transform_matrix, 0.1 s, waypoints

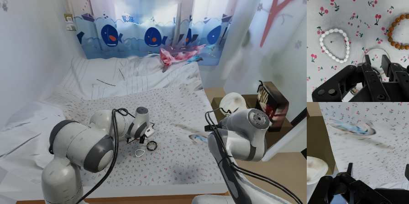R 354 -356 383, 47 1 -88, 1 100 2, 87. L 469 53 75, 2 4 -100, 100 -7 2, 25. Camera -115 -17 1072, 70 -1 -71, 0 -100 1
right matrix: -0.882 0.010 0.472 0.354 0.018 1.000 0.013 -0.356 -0.471 0.020 -0.882 0.383; gripper: 0.087
left matrix: 0.065 0.998 0.018 0.469 0.997 -0.065 0.038 0.053 0.039 0.016 -0.999 0.075; gripper: 0.025

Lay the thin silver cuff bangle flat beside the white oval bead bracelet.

left matrix: 0.253 0.967 -0.029 0.500 0.967 -0.254 -0.024 0.031 -0.030 -0.022 -0.999 0.068
